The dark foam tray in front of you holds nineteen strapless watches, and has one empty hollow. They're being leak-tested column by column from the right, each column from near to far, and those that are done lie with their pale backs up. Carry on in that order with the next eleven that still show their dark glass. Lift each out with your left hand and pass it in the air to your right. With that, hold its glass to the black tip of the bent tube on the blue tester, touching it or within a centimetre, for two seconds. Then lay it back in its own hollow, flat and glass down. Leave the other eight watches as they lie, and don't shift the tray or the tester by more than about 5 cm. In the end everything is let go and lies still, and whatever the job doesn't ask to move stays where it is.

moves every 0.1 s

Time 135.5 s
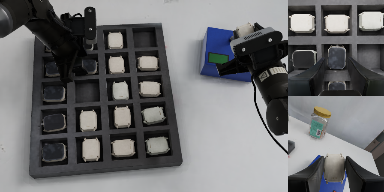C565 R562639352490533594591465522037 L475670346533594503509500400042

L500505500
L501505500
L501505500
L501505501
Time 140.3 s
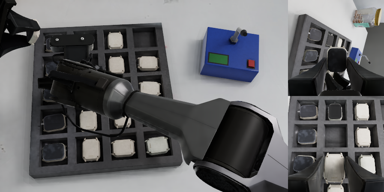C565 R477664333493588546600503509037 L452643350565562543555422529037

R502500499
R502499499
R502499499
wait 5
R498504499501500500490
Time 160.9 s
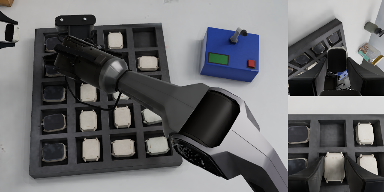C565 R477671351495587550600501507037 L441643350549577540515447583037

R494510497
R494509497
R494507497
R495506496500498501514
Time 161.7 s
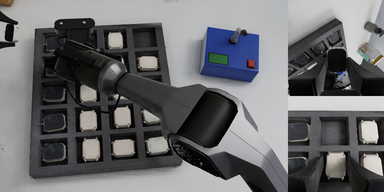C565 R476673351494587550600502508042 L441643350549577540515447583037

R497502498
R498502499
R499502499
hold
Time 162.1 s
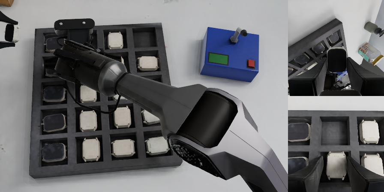C565 R476673351494586550600502509042 L441643350549577540515447583037

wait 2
R499493500
R499485500
R500470500
R500457499
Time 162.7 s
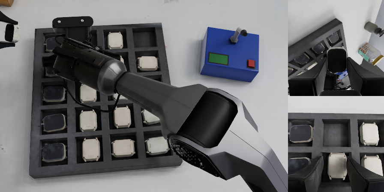C565 R475670351493586550600502509042 L441643350549577540515447583037

R517453498493505504511
R534455498486510507511
R555463493476517514506 L508498501501500498490
R571472489469521518500 L516497502501501496490
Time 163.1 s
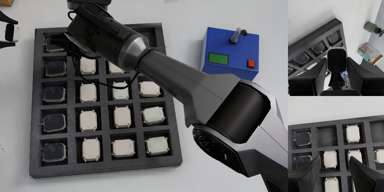C565 R485657350489592537599513496052 L441643350550576540514447583037

R572474480466524524500 L537492503502504491490
R564472473467524528500 L556488504502506487490
R551464469470525533500 L573483502502508483490
R541458468473525537500 L581481500501509481490
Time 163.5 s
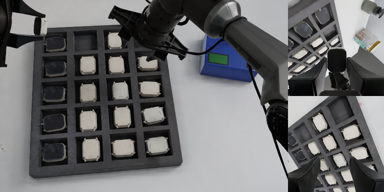C565 R507649342467594510584534458052 L459637351564567538512442581037

R533452471478526540500 L583480496500509479490
R528448475482527542500 L583479493500508479490
R524444483487528543500 L582478487498508479490
R522441491491530544500 L581477484497507479490
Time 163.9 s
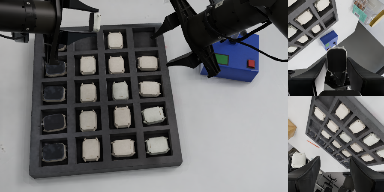C565 R517634335432573509544551426052 L488629348581549531507440579037

R514448502495530540500 L574478481496506480490
R508456511498529536500 L568479480495506481490
R496474514501518523500 L550485484496504486490
R488487513502509513500 L535491489496503491490
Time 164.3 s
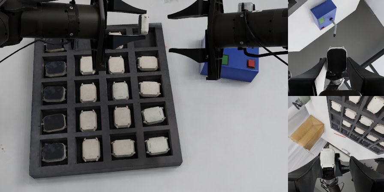C565 R519624337418548530502555417052 L509622341591533523501442581037

R489492508503503506500 L519498495498501496490
R492495503502500503500 L509502499
R496496500 L504504501
R497497500 L503505501
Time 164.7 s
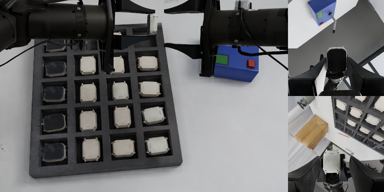C565 R517623339417546532500557418052 L511621341592531523499442582037

R498497500 L503505501
R498496501 L503505501
R498497500 L502504500
R498497500 L501502500
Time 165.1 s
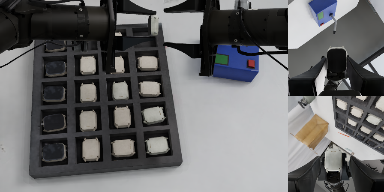C565 R517623339417545532499557418052 L512622341592532523499443582037

R499497499
R499498499
R499499499
hold
hold
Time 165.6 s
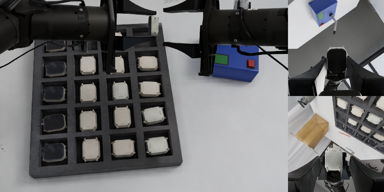C565 R516623339416545532499557418052 L512622341592532523499443582037

hold
hold
R492503504
R485507509500500501500
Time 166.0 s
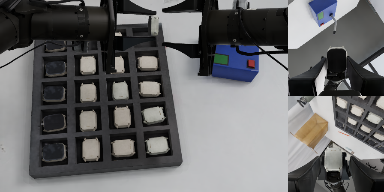C565 R515623339416544531500557418052 L512622341592532523499443582037

R484508509
R488507510
R494504508
R498501507
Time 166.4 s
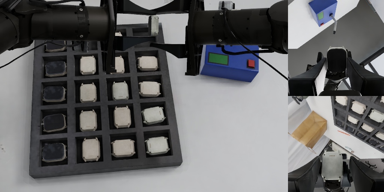C565 R511625340415544530500556417052 L512622341592532523499443582037

R501500505
R502500505
R502500504
R502500504
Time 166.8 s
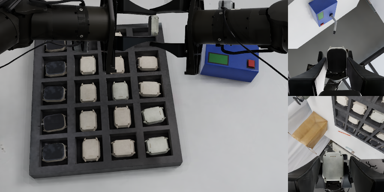C565 R511625341415544530500556417052 L512622341592532523499443582037

R502500503501502500495
R501500502501501500495
hold
hold
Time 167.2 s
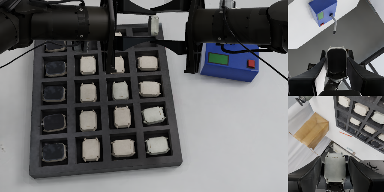C565 R511625342416544532499557418048 L512622341592532523499443582037

hold
hold
R500501499499500500480
R500501499499500500480
R500501500499500500490
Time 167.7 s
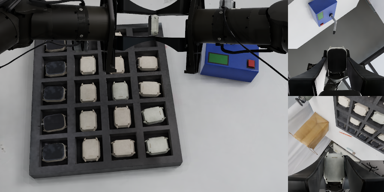C565 R511625342416544532499557418037 L512622341592532523499443582037

R500500500500500500492
R500500500500500500492
R500500500500500500492
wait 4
L500500500499500500514
L500500500499500500513
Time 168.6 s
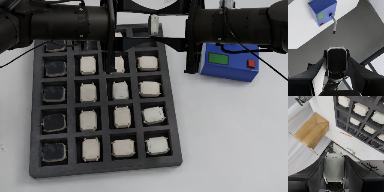C565 R511625342416544532499557418037 L512622341592532523499443582045

R507496497 L492498498500500500508
R514493494 L484496496
R530498492507499491490 L473497486506504504500
R542503490515498481490 L464499478513508509500
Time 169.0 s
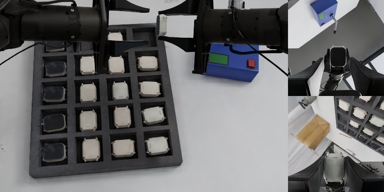C565 R516625341418546534500560420037 L507621339592532522502441581049

R550514494524496468490 L464510466525516517492
R554522501531495460490 L467521458534523523492
R557523509535494454490 L470529456539528526500
R559520513536493452490 L471533457541531527500
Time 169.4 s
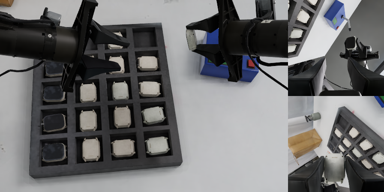C565 R533632341438564546534575443037 L498626326587548513535421551042

R557512514536491452490 L469534460540533526500
R555507514536490451490 L468535462540535525500
R551499514535489451490 L467535464538537525500
R548494514535489450490 L466535466537538524500
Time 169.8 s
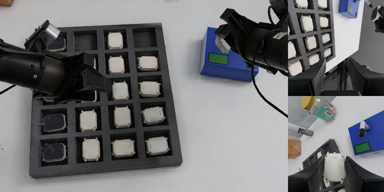C565 R551636345467567566575561476037 L488637313574567506567426495042

R547487512536498458490 L464534470536540523500
R547482510538507467490 L463534472535542523500
R536483506535502467490 L463534475534544522500
R524484503531495462490 L462534478532544522500
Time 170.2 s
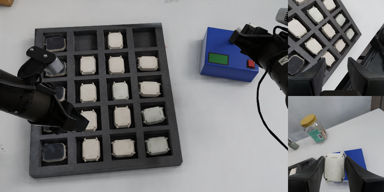C565 R565635348492548587594532491037 L477647302558582501565455439042

R508487500526486456490 L462534481530546521500
R496490499524482454490 L462533482529547521500
R486498501521480457490 L465537485525545519500
R480505502518479461490 L468540488522543517500
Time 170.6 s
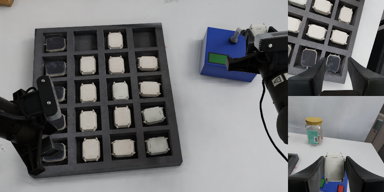C565 R565634348492529595598485513037 L466659294539592501529489405042

R484509508512484474490 L479536494514528510500
R489510512508490485490 L489531499508515505500
R496509514505495493490 L495520501503505502500
R500506513504498497490 L498511501
